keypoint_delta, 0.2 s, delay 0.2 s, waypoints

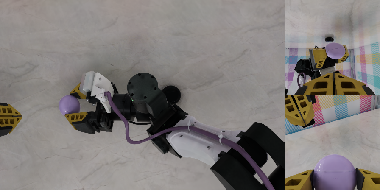R -149 685 180, -98 17 7, 11 19 98, 49. L -250 639 144, 78 56 26, -31 -2 95, 0. Camera 780, 0 96 29, 100 0 0

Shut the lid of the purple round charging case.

R530489478525558607535545520 L501511500505498494504497493
